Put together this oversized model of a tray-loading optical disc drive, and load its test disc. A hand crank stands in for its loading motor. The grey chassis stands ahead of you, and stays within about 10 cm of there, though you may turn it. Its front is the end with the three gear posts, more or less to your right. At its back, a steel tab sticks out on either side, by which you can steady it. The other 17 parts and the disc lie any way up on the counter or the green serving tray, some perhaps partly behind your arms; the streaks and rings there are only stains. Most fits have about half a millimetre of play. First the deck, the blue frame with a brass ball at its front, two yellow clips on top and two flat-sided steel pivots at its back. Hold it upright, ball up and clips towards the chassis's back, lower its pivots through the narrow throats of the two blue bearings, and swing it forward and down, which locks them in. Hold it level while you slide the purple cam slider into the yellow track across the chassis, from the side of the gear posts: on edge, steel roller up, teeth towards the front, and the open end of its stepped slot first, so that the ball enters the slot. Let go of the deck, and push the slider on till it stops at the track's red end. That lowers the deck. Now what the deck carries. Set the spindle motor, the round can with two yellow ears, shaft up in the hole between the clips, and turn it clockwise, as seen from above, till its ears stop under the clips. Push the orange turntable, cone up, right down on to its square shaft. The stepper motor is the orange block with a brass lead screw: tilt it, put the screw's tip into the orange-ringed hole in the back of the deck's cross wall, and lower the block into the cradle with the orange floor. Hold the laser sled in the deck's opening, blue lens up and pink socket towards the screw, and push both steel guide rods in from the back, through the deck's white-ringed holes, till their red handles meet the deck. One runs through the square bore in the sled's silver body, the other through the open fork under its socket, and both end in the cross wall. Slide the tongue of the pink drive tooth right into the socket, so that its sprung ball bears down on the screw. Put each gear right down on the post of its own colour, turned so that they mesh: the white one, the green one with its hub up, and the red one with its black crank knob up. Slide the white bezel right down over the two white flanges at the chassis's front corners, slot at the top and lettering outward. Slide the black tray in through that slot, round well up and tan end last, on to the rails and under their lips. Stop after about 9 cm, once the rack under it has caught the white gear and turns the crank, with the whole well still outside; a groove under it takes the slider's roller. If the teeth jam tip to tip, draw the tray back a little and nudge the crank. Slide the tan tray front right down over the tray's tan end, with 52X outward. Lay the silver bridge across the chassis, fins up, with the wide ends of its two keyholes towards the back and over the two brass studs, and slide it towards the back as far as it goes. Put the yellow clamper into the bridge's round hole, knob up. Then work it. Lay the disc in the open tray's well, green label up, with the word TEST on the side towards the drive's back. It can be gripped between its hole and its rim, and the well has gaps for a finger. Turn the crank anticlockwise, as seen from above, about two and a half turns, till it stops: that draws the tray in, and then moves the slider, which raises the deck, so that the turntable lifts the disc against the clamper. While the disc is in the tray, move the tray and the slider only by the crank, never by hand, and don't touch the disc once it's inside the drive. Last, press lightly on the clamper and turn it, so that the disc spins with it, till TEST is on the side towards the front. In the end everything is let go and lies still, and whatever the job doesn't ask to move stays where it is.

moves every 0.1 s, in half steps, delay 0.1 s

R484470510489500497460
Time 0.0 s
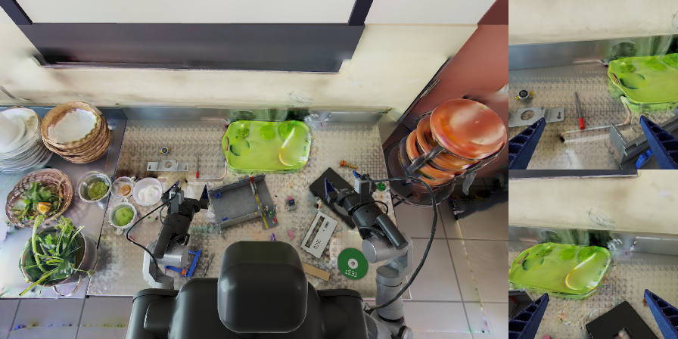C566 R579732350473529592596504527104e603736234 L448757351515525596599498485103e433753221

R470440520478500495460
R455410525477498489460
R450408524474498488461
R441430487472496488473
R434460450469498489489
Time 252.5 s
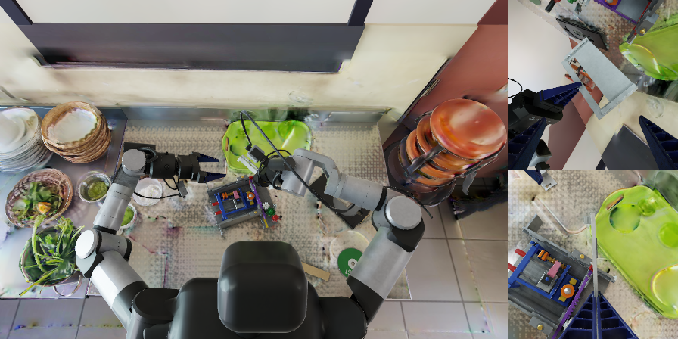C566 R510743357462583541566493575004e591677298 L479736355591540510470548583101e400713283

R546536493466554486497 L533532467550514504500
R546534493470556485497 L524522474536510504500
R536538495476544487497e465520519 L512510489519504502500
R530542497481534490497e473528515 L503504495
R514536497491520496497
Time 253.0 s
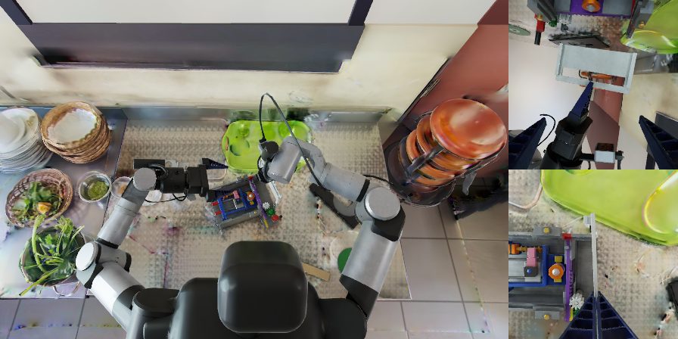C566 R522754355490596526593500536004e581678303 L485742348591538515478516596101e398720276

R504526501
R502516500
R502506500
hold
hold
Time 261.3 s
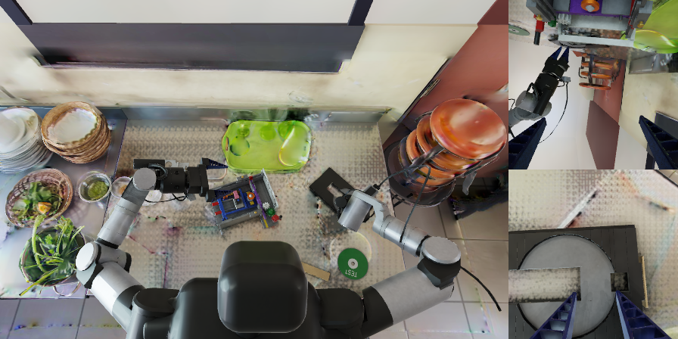C566 R609789336535587534569501427044e618688270 L485742349591538515478515596102e398720276

R502508501
R502510501
R503512503
R505512505
R503508503
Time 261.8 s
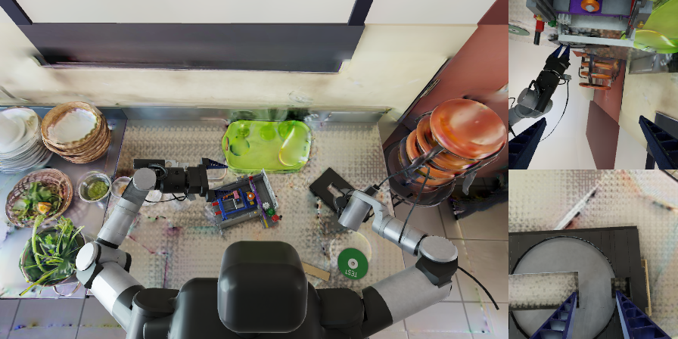C566 R610791337535587534569501427044e618689271 L485742349591538515478515596102e398720276

R502510501
R503512503
R505514503
R503510503
R500504500
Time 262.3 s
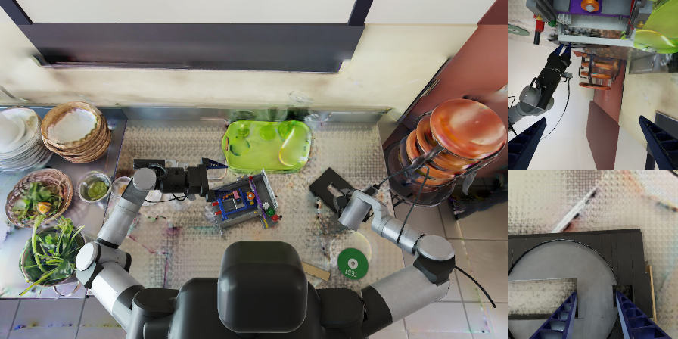C566 R611794338535587534569501427044e617691272 L485742349591538515478515596102e398720276

hold
hold
hold
R500500500500500500460
R500500500500500500460
R500500500500500500465
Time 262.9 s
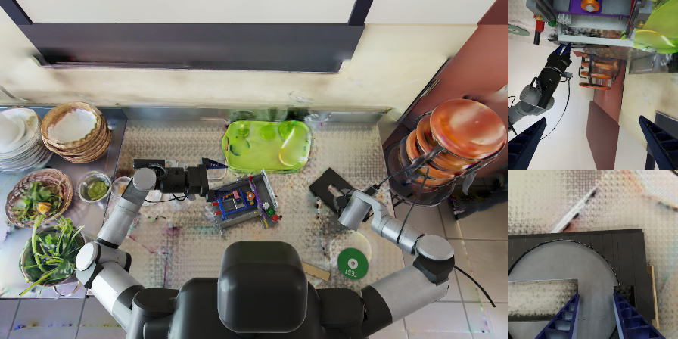C566 R611794338535587534569501427036e617691272 L485742349591538515478515596102e398720276

R500500500500500500465
R500500500500500500465
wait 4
R493470506500494500490
R488440509500490500490
R458442541499468502490
R431462562497446503490
R417472572497440505490
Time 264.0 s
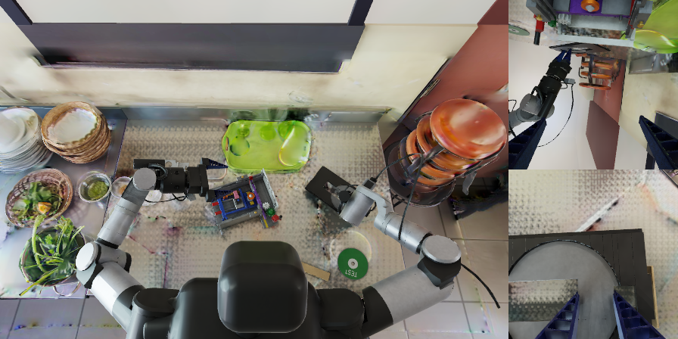C566 R603785344526589539584499446036e617687273 L485742349591538515478515596102e398720276

R417472574497438505490
R417470576501436504490
R420468577505436503490
R417470576509438502490e480520528
R417468576511438502490e476524530
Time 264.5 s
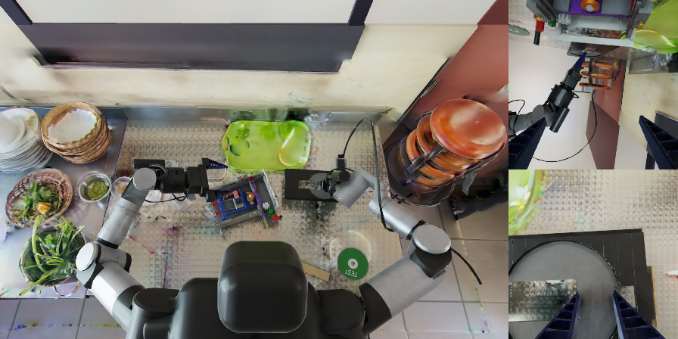C566 R583779360500589545600500500036e612687279 L485742349591538515478515596102e398720276

R432486560509450502490
R450498549509464502490
R475512525502482501490
R493516512
R501510504
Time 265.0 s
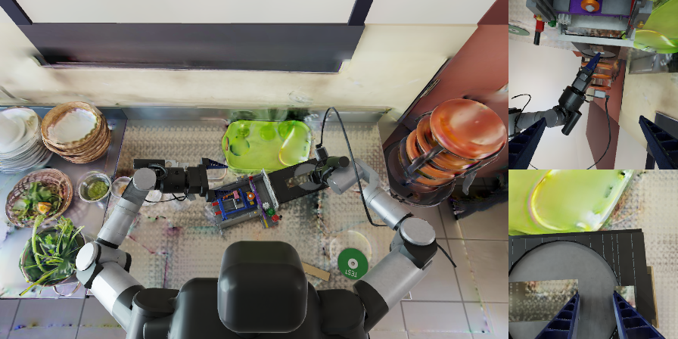C566 R570779371483587546594500534036e607693285 L485742349591538515478515596102e398720276

hold
R499498504
R499496504
R499496502
R499496502
R499496502
R499496502
R499496502
R499496502
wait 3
R500498500502504501490
R500498498502506501490
R500500492500506502490
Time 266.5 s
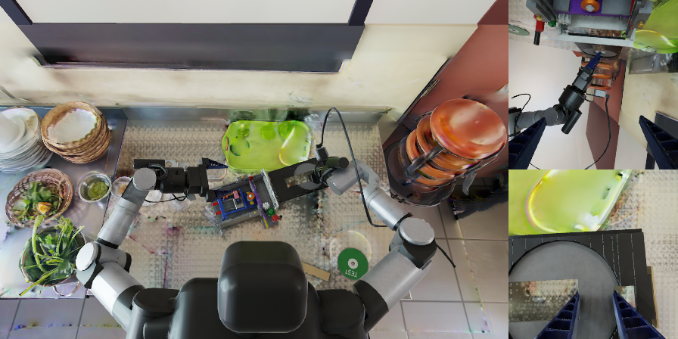C566 R570779371484586548595500532036e607693285 L485742349591538515478515596102e398720276

R500500492498506500490
R500502492498504500490
R496500493500504500490
R496502493
R494504493
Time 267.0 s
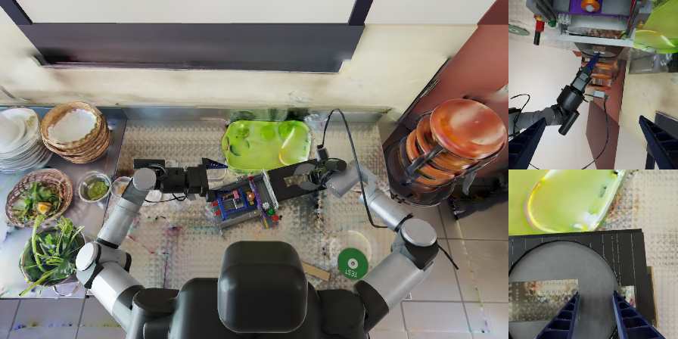C566 R570779370485586549596501527036e608693284 L485742349591538515478515596102e398720276

R494504493
R492502492
R492502492
R492502494
R494502493
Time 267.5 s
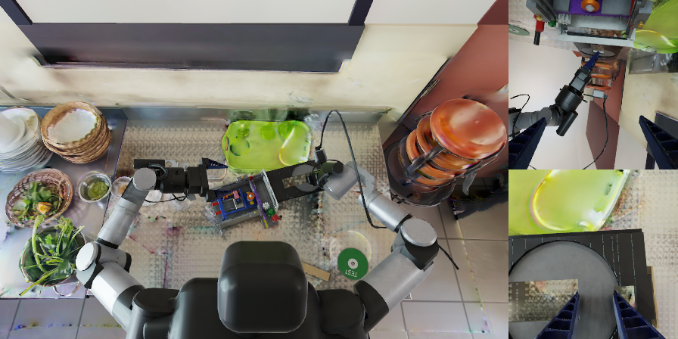C566 R568779369486586549596501527036e608692284 L485742349591538515478515596102e398720276

R494502493
R492504494500496500490
R489504497
R487506497498494500490
R485506497498494500490
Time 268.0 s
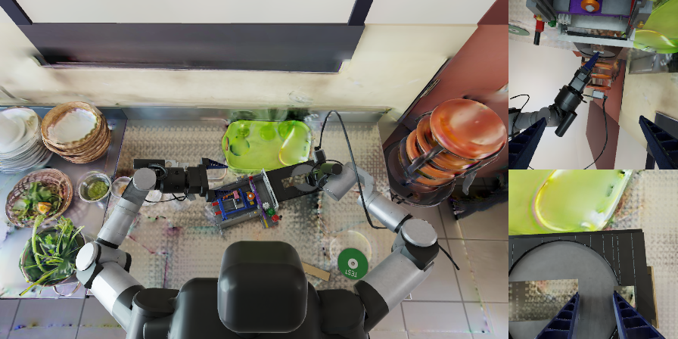C566 R567778369485586549596500528036e608692284 L485742349591538515478515596102e398720276

R500500500500500500490
R500500500
hold
hold
hold
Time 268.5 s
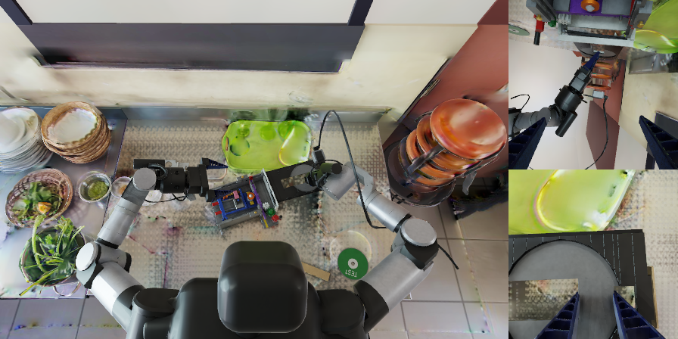C566 R567779369485586549596500529036e608692284 L485742349591538515478515596102e398720276

R501502498
R503504495500502502490
R503504495
R501502498
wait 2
R499502496
R499502494498498500490
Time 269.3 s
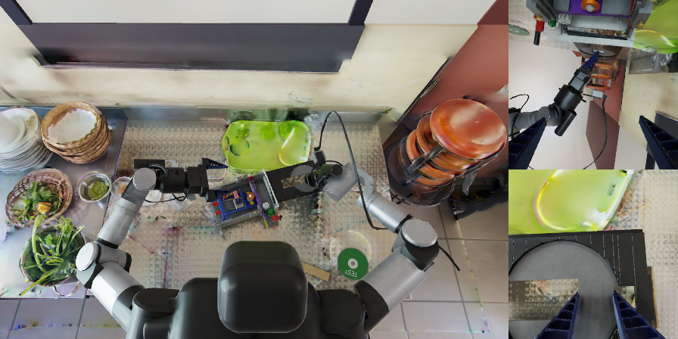C566 R567779368485585550596501528036e608693284 L485742349591538515478515596102e398720276

R495502495498496500490
R491502498
R488502501500496500490
R484502502500494500490
R482502500500494502490
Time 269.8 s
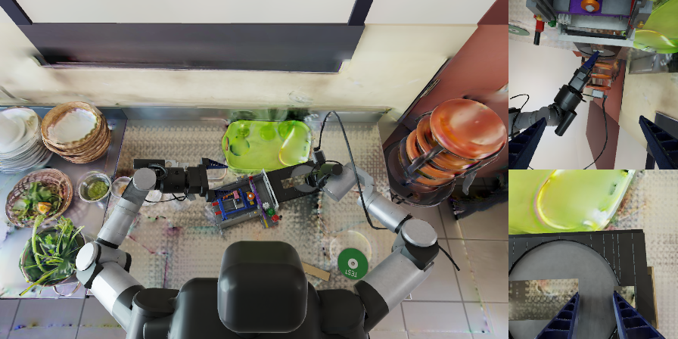C566 R566779368484586549595501530036e608693284 L485742349591538515478515596102e398720276

R488500501500496500490
R490502502
R490502502498496500490
R494502501
R492502502
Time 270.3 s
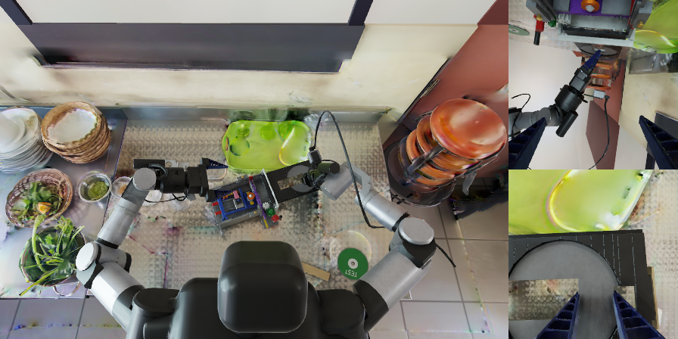C566 R563779369482586548594501534036e607693286 L485742349591538515478515596102e398720276

R490502500500498500490
R492500502
R490500500
R487502497
R487502497
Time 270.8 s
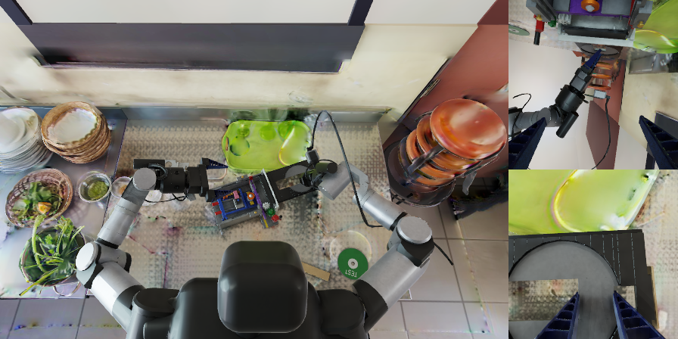C566 R561779369482586548594501534036e606694286 L485742349591538515478515596102e398720276

R485502496498498499490
R486500495
R487502497
R489502497
R485502496
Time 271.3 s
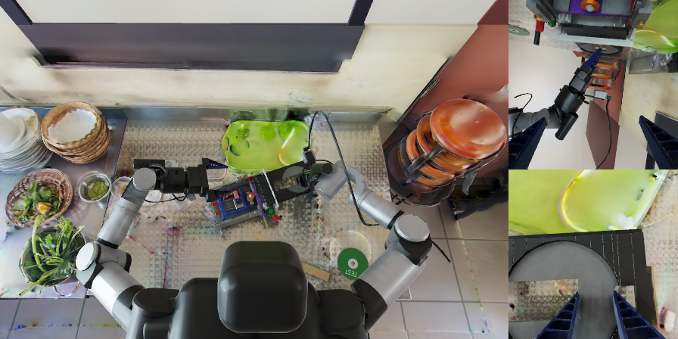C566 R558780368482586547594501535036e605694288 L485742349591538515478515596102e398720276

R486502495
R486502495
R486502495
R489500497
R489500497
